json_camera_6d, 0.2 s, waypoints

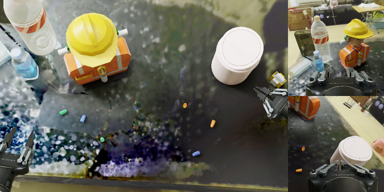R 312 -18 1082, -38 -41 83, 57 -81 -14, 6. L -295 87 962, 10 -66 75, 99 17 1, 41. Camera 1231, 0 -31 -95
{"right": {"position": [0.312, -0.018, 1.082], "rotation": [-0.724, -0.420, -0.547, 0.573, -0.808, -0.138], "gripper": 0.006}, "left": {"position": [-0.295, 0.087, 0.962], "rotation": [0.138, -0.734, -0.665, 0.985, 0.172, 0.014], "gripper": 0.041}}

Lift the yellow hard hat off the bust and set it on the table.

{"right": {"position": [0.318, -0.083, 1.103], "rotation": [-0.797, -0.402, -0.451, 0.468, -0.883, -0.040], "gripper": 0.000}, "left": {"position": [-0.261, 0.029, 0.961], "rotation": [0.128, -0.710, -0.693, 0.990, 0.133, 0.047], "gripper": 0.040}}
